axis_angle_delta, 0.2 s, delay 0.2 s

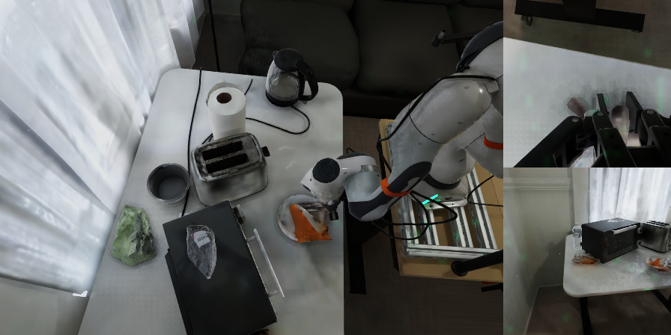R 329 102 25, -27 -7 -96, -15 99 -3, 24. Camera 597 503 1099, 2 -45 -89, -100 -7 1

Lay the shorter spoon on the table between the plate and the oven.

position: 0.3 0.4 -0.2; rotation: 0.85 -0.53 -0.02 2.0; gripper: 0.0
